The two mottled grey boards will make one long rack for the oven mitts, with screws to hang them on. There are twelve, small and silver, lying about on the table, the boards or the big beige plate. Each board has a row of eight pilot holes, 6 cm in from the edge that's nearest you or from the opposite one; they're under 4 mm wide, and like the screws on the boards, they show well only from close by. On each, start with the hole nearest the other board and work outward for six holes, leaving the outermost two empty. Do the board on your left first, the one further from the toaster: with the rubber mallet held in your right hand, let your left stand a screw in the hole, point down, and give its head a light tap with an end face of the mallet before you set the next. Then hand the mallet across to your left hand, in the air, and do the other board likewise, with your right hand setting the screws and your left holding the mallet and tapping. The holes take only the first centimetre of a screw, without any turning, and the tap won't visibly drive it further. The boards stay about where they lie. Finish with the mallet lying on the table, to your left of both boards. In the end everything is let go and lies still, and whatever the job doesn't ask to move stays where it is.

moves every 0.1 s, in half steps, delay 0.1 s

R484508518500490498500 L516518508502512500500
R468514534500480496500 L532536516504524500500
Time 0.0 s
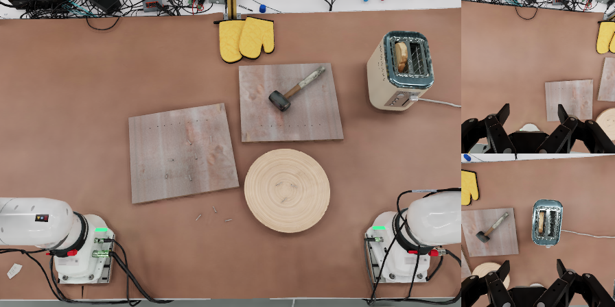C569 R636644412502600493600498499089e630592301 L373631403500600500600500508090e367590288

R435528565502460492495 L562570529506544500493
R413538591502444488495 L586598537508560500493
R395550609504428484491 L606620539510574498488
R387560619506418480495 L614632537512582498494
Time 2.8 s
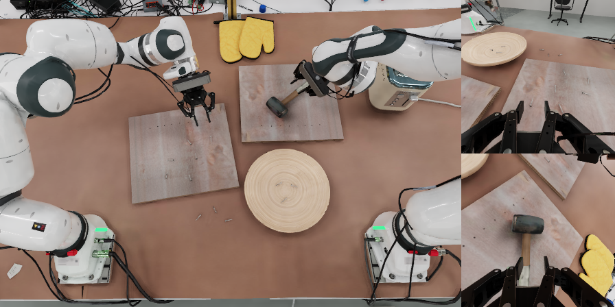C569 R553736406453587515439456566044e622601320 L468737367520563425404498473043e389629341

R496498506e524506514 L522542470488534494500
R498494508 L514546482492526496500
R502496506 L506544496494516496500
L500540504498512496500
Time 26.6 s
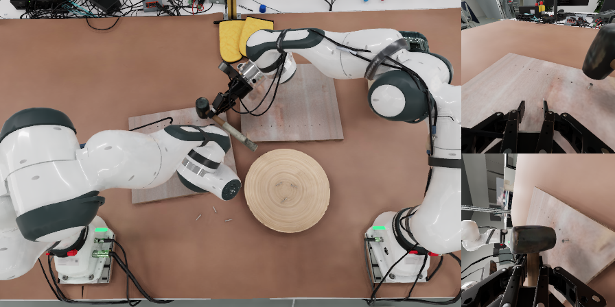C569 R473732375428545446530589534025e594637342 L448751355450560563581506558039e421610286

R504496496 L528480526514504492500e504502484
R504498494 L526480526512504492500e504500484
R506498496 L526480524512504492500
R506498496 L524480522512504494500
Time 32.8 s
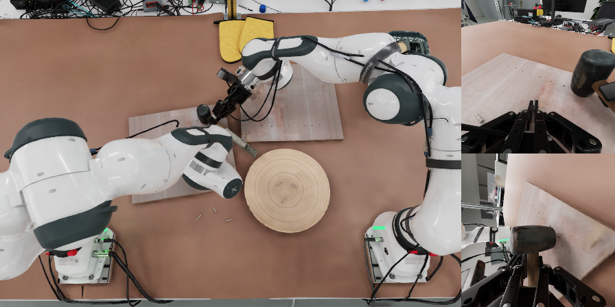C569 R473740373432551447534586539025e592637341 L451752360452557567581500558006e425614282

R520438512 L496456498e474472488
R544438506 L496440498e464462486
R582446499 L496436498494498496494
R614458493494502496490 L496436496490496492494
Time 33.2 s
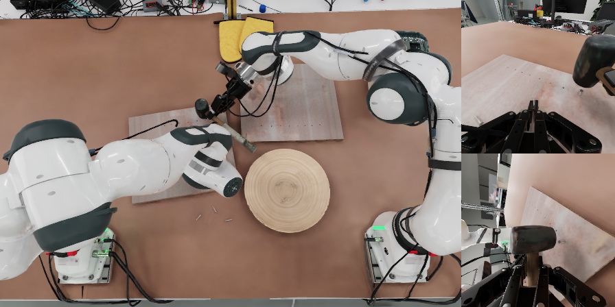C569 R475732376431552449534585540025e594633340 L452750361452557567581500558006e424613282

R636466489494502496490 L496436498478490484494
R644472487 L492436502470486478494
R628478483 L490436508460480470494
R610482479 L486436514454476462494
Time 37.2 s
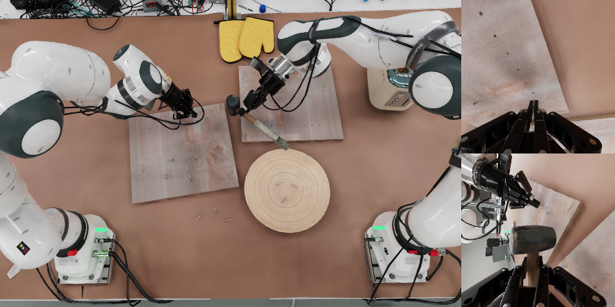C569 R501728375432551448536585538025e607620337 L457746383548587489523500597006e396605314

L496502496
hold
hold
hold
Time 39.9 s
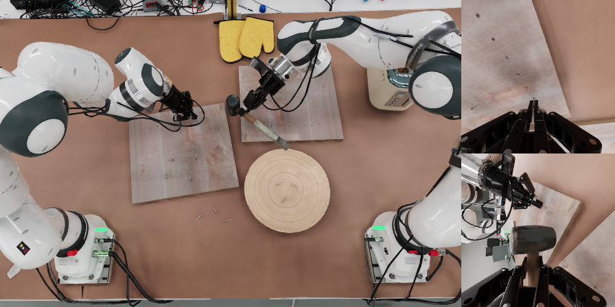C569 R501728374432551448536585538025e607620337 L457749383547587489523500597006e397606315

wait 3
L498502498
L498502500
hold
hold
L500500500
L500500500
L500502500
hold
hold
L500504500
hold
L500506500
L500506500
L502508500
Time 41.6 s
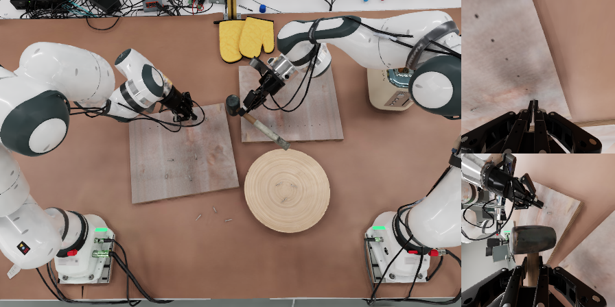C569 R501728374432551448536585538025e607620337 L457750383547587489523500597006e398607315

L502510500
L502510500
L500510500
L500508500
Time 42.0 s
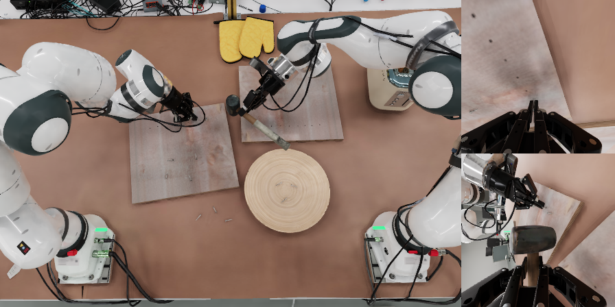C569 R501728374432551448536585538025e607620337 L457751383548587489523500597006e398607316

L500504500
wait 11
L500498500
L500494500
L500492500500500500514
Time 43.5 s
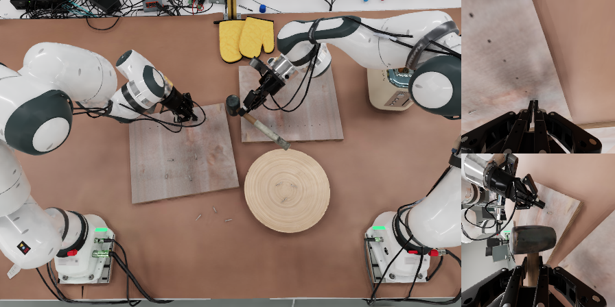C569 R501728374432551448536585538025e607620337 L457751383548587489523500597006e398608316

L500490500500500500512
L500474500500500500512
L500458500
L498440500
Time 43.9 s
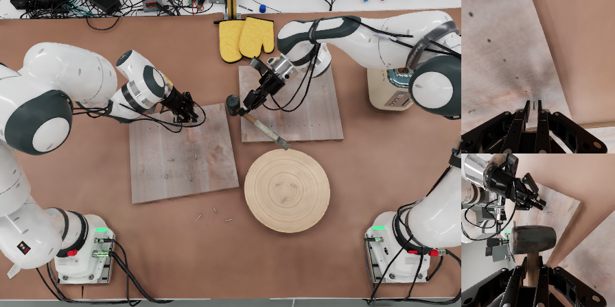C569 R501728374432552448536585538025e607620336 L457751383548587489524500597018e398607316

L496424498
L494416494
L490416488
L496422488496498504500
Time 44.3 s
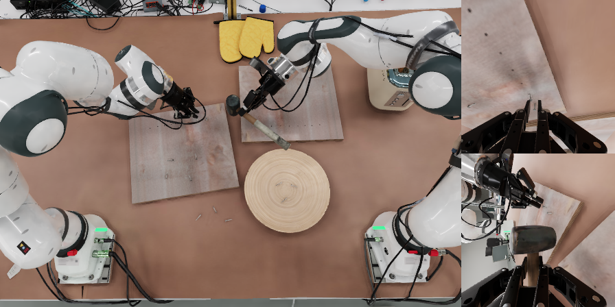C569 R501728374432552448536585538025e607620336 L459744386549587491523497597018e397605314

L500430490496498508500
L516428500498496516500
L532422512498494522500
L546414522502490534505
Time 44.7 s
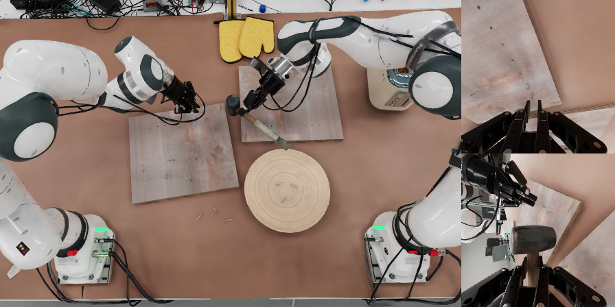C569 R501728374432552448536585538025e607620336 L462738388544589492522498598018e396603311

L554410528504488542505
L540420510506484554508
L524430494507482564500
L486458462509480576507
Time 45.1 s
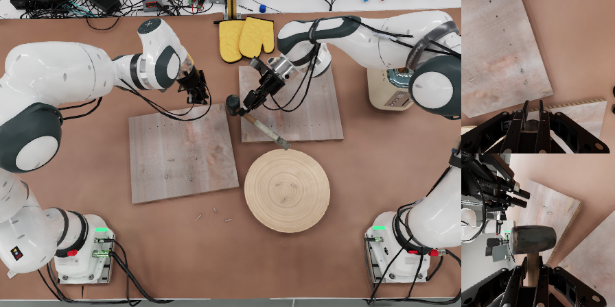C569 R501728374432552448536585538025e607620336 L471727390523597496517500598026e400603306

L459478438511478586500
L427504413511478590507
L405520399511480590500
R478500500 L391532395511482584505
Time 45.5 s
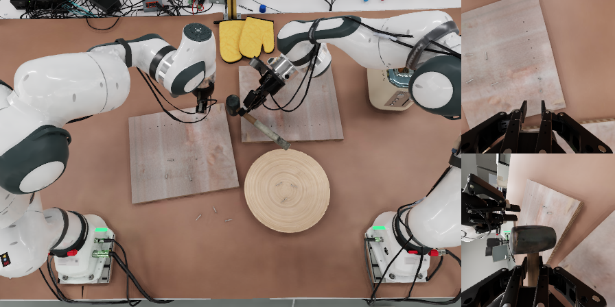C569 R501728374432552448536585538025e607620336 L466727375482598498509504599033e406603299

R456500500500498500490 L381536397511484578500
R418502499500496500490 L381534405513486570500
R384506503498496498490 L379532409511488564500
R356514507496496498490 L387524419512490554500
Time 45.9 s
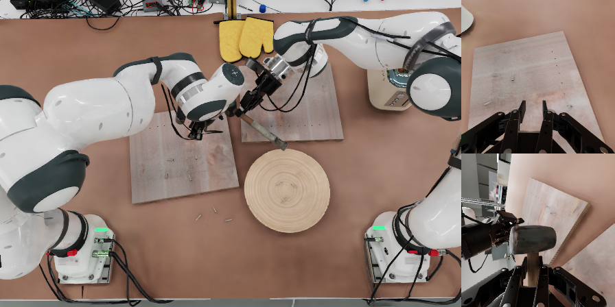C569 R495726372434552446535585540025e603622336 L453736356449586497502505600035e414606294

R338522513496496500490 L395518429512492548500
R342530517496498500490 L407514443512494540500
R354536523494500502490 L416514453512496536500
R388538527494502502490 L432516471512498528500
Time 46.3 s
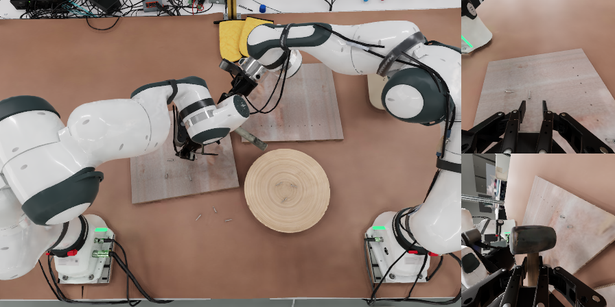C569 R475726370438554443534584542025e594630338 L442742344434575495499506600035e419610291

R418538531494504504490 L446520486512498522500
R450530530494504504490 L458518500512498516500e526518474
R472520528494504502490 L468518508512500512500e526518472
R482512522494504502490 L478512512512498508500
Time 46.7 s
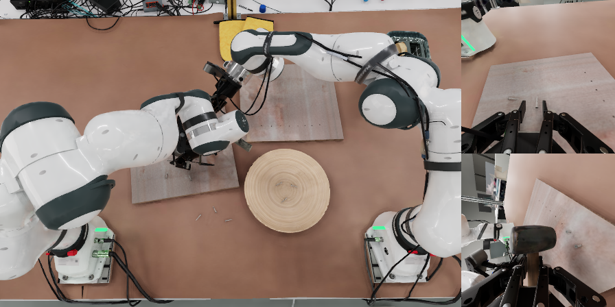C569 R466731371438553443533584542025e588639340 L437748341428569495498505600035e423613289

R486506518494504502490 L484508508510498504500
R488504514494504502490 L486498510508498502500
R488506512494504500490 L488488510508496502500e502498480
R490508510496504502490 L488482510508496502500e498494480
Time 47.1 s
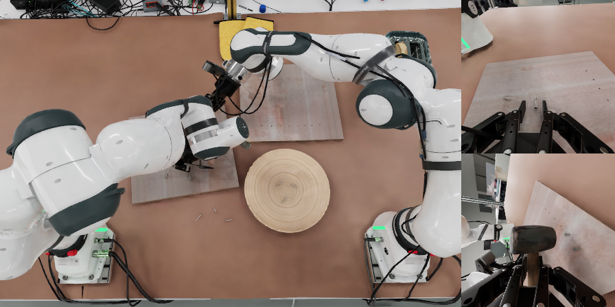C569 R465730373437553443534585541025e588641340 L437751340427569497499504600035e426615288

R490506508 L488482510508496502500
R494504504 L488482508506498502500
R498500504 L488484508
L488486506
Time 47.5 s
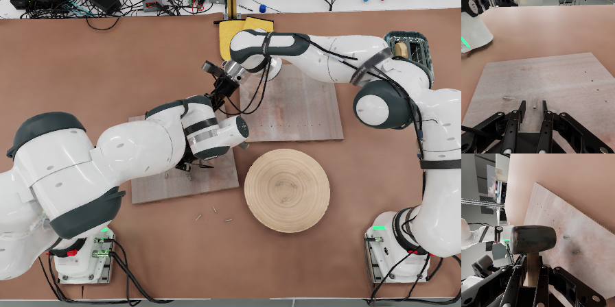C569 R464732373436551442533586539025e587643341 L437750342427569498498502600035e426616286

R502496502 L488490502
R502496498 L490492496
L494496494
R502500496 L496496494
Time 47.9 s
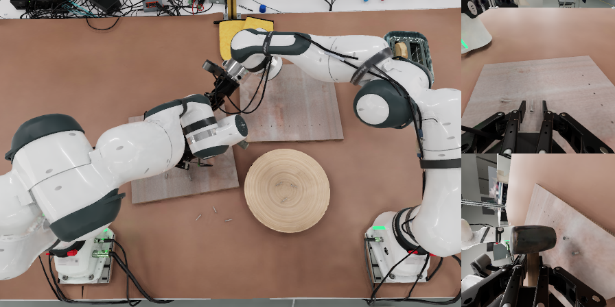C569 R464731374436551442533586539025e588644342 L435750342427568498498500600035e426615285

L500496496
L500494496
L500494498
R502500496 L500494498
R504500496 L502496498
R504500496 L502496498
R502500496 L502496498
L502496498
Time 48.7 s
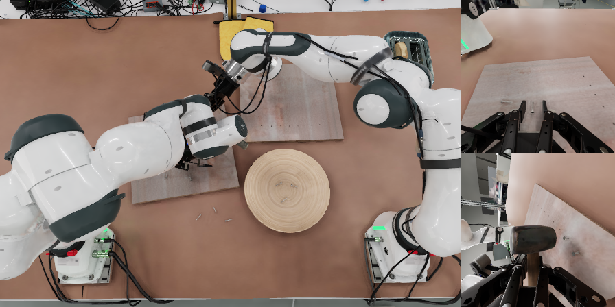C569 R464731374436551443533586539025e588643341 L435749342427568498498500600035e426615285

hold
hold
hold
hold
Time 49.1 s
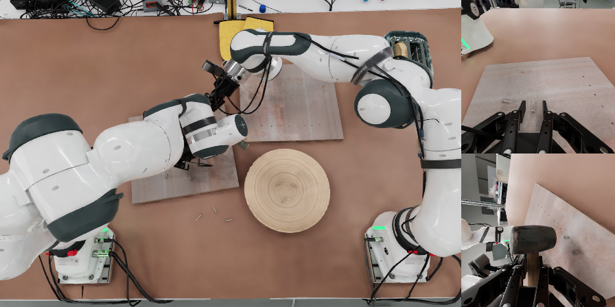C569 R464731373436551443533586539025e588643341 L435749342427568498497500600035e426615285

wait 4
L500506500500502500493
L502510498500502500493
L502512496500502500483
L502516498500502500490
L502518500500502500491e518516478
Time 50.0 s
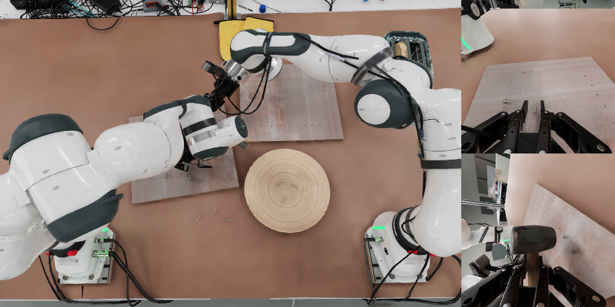C569 R464731373436551443534586540025e588643341 L435749340427568498498501600018e426615285

L502520504e522520476
L502522508
L502526514
L502524516
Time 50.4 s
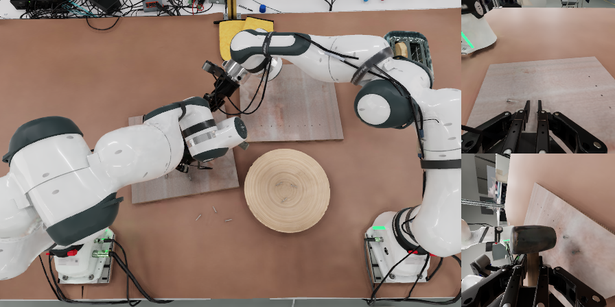C569 R464731373436551443534586540025e588643341 L435750339427568496496501600018e426615284

L502522518e526526480
L502520518e524524480
L504518518
L504516518500506500500
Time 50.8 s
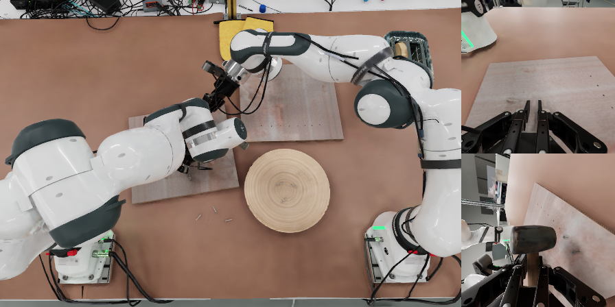C569 R464731373436551443534586540025e588643341 L435751339427568496496501600018e427616283

L504514516
L504510512
L506506508
L506506506
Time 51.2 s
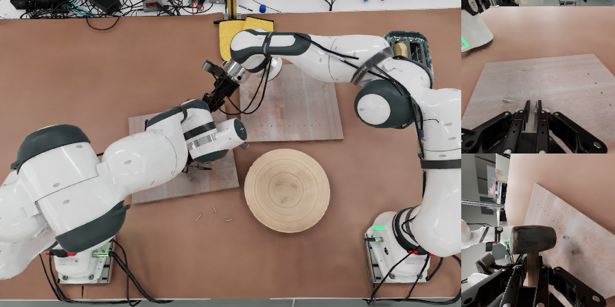C569 R464731374436551443534585540025e588643341 L435752340427568498498501600018e429617281

L506506506
L506506506
L506506506
L504506504
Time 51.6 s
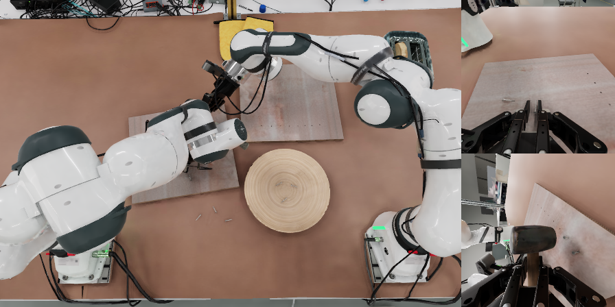C569 R464731374436551443533585540025e588643341 L435752340427568498498501600018e429618281

L504506504
L502506502
L502506502
L502506502
L502506502
L502506502
L502506502
L502506502
L502506502
L502506502
R500542500 L502506502500500498482
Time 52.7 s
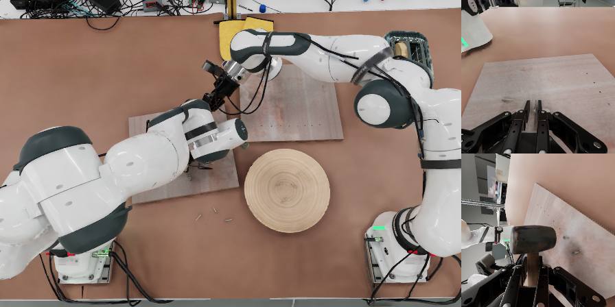C569 R464731374436552443533585540025e587644341 L435752341427568498498501600018e429618281

R500584500 L502506502500500498482
R498580500 L502506502500500500483
R494564502 L500506500500500500494e508508488
R492500506 L500490500500500500494e500500484
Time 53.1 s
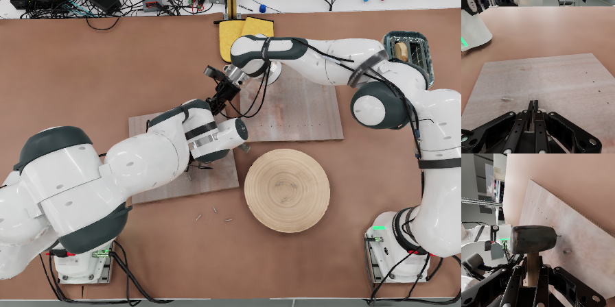C569 R465740372437551442533586539025e587646342 L436752341427568498498501600006e429618281

R492444510 L500472500502500500494
R514438508 L498458500
R538438502 L498442496
R578446495 L498438488494498496494
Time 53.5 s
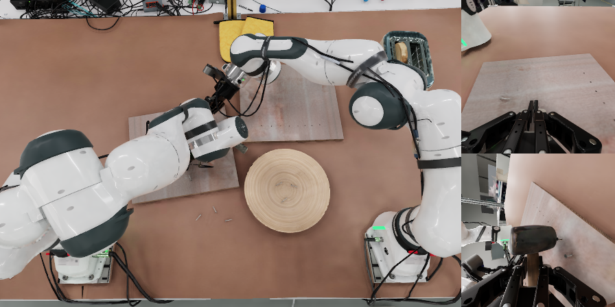C569 R464735375436551443531585542025e588645342 L436750343427569499498499600006e429618279

R614454489494502496490 L496436480488496492494e456452496
R638462483494502496490 L498430470474494482494e434434513
R648466479494502498490 L502424462464490472494
R632472473 L510418458450490456494
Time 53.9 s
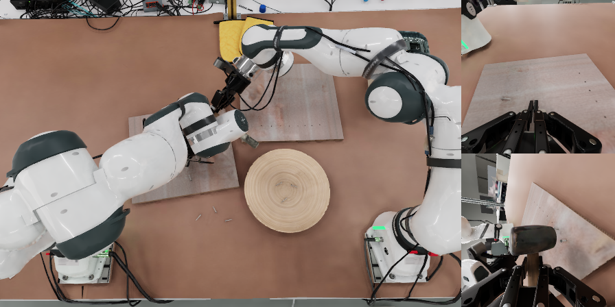C569 R479730377436552443533585541025e595636342 L438746343431573495499506600006e426615280

R614478469 L514414456443488443494
R574484467 L520414466441488427494
R540486468 L526414474441488417494
R518488470 L534422494453492408494
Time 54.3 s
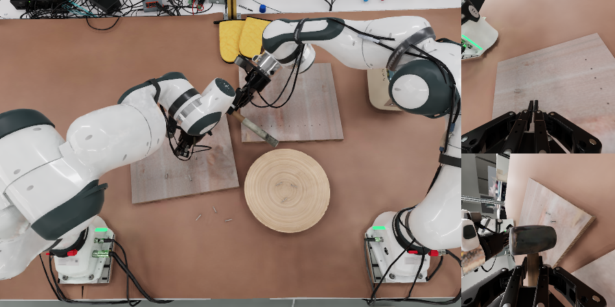C569 R492729376436552443534585540025e602628341 L444738343456585471501532595006e416607287

R506488474 L542432512463494402494
R506488480 L540448534481496400494
R506490484 L536460550493496400494
R508490488 L523472568507494406494
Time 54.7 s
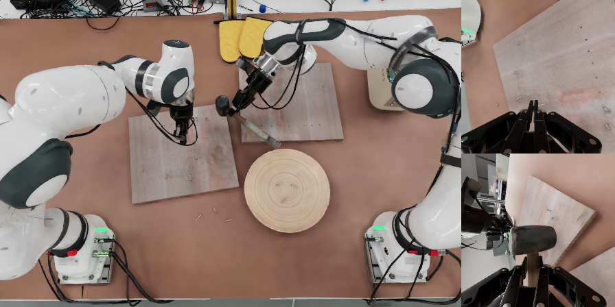C569 R492729374436551442533586539025e603627340 L452733354503592460518539590006e405601296

R508492494 L513480576515492414494
R506494498 L499486578523492426494
L491490574527492436494
L485496560526492450494
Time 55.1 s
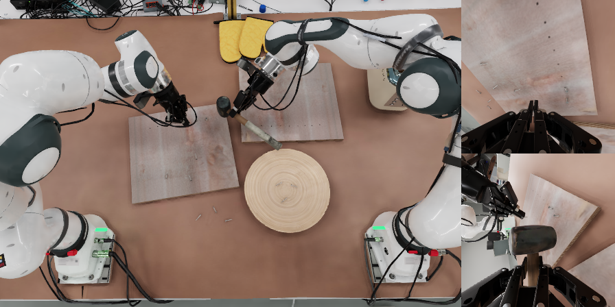C569 R494727373436551443534586539025e604625340 L452734372541587473525518595006e399600302

R496504502 L484502550524494460494
R496504502 L488516530516496472494
R496504502 L494526516512498480494e490508526
R496504502 L502536498504498486494e500512526
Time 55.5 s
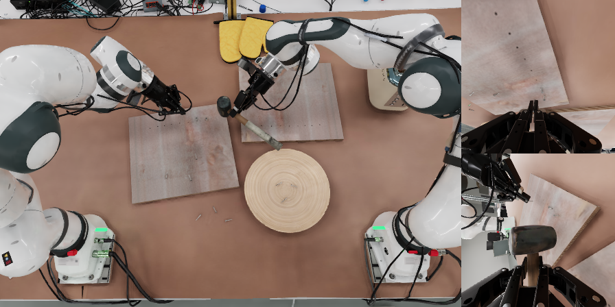C569 R494727373436551443534586539025e604625339 L448737383556582486523501597006e398602306

R496504502 L508540488500500490494
R496504502 L512536482498502492494
R496504502 L514530482498502494494
R496504502 L518516484496502496494
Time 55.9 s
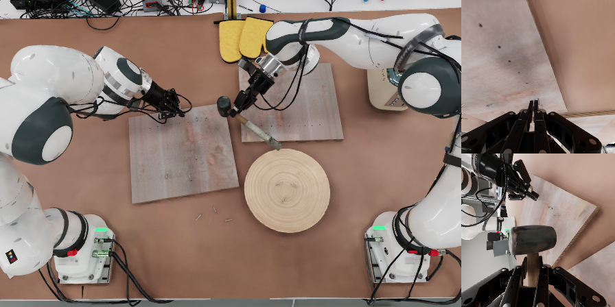C569 R494727373436551443534586539025e604625339 L446745383557581488522499597006e401605310

R496504502 L520506486496502494494
R496504502 L520494488496502494494
R496502502 L520486488498502494494
R496502502 L518482486496502492494
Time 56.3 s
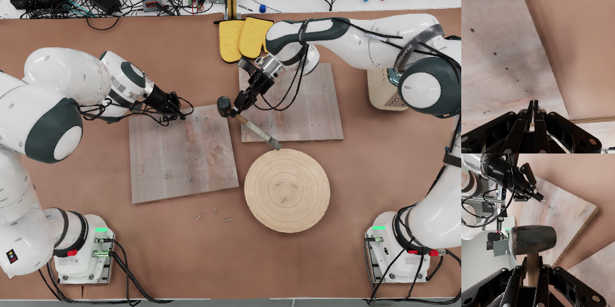C569 R494727373436551443534586539025e604625340 L446749383556582487523499597006e403607311

R496500504 L518480486496502492494
R496498504 L518480484496502492494
R496498504 L520480484496502492494
L518480484496502492494
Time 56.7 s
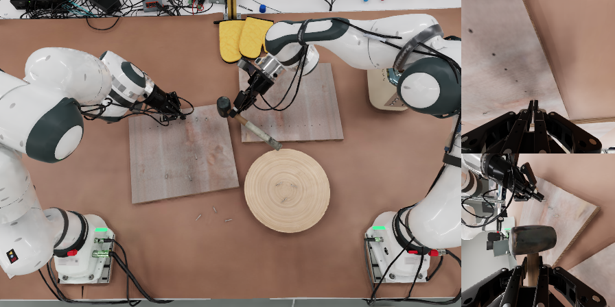C569 R493728373436551443533586539025e604625340 L447749383557581487523499597006e403607312

L514478486498500494494
L508480490
L504482492
L500484492
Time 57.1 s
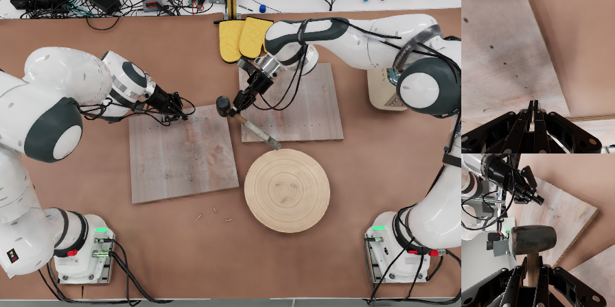C569 R493727373436551443533586539025e604625340 L449747382558580486524499597006e402607312

L496490490
L494496490
L494502490
L496504494
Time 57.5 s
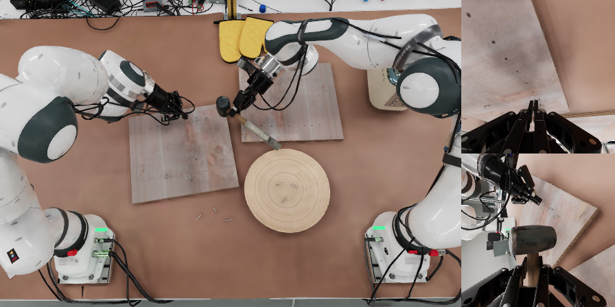C569 R493728373436551443533586539025e604626340 L449746382560579486523499597006e401606311

L498504498
hold
hold
hold
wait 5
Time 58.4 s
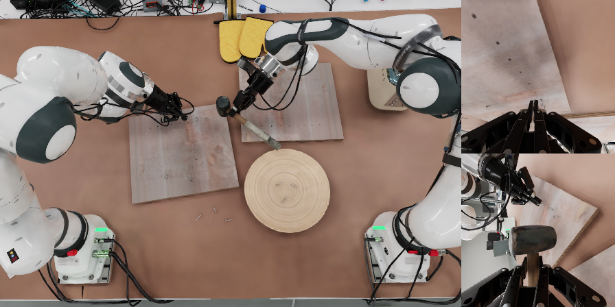C569 R493727373436551443533586539025e604626340 L449746381559579486523500597006e401606311

L500506500
L498512498
L498514498
L498518498
L498520498
L496520500
L496520500
